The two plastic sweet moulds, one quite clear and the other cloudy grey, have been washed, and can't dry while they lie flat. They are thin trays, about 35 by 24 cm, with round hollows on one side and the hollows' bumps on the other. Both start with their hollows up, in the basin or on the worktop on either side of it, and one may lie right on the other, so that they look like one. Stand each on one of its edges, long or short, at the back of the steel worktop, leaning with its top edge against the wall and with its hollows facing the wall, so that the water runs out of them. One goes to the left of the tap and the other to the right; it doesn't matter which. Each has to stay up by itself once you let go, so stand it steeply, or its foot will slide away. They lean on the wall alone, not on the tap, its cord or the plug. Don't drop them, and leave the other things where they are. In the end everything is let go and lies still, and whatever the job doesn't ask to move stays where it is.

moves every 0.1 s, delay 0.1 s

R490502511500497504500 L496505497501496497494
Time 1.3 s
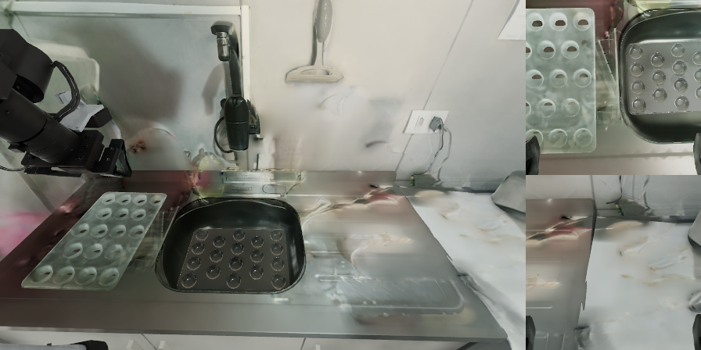C537 R652565312500551586600501499098 L421564342502586551600499497098

R480504523500494509500 L491511495502493493494
R471506533500492513500 L489515492503490490500
R477505525500494511500 L492506495505492492500
R476505522500495512492 L496502497507492491494
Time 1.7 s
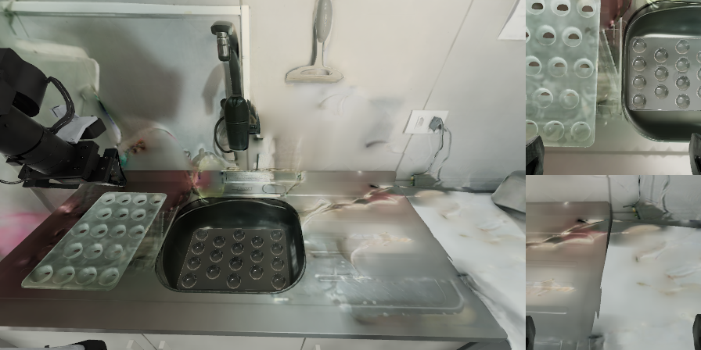C537 R646566319491552585600507506098 L417570339503588548600495504093

R474504523500495513492 L495503498508491490494
R467506529499493516500 L492508495507489488500
R473503523500495513500 L495504497506492491500
R472502520500495513500 L496503498507492491493
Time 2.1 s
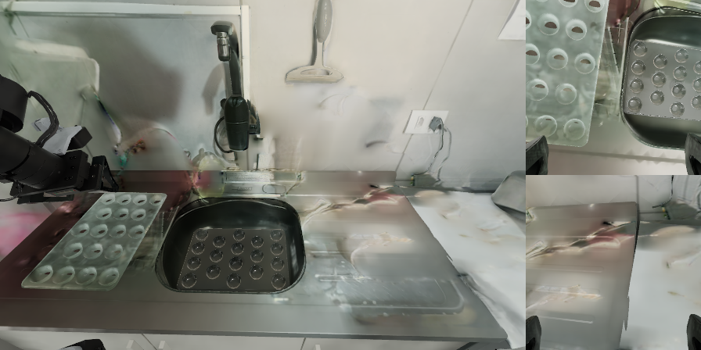C537 R638568327479552583597518514090 L413574337505586551598486514087

R469502520499495514500 L495504498508492490493
R462502524499492516500 L491508495507489488500
R469500519500494513500 L495503497507492490500
R469500517499495513492 L496502499507493490494
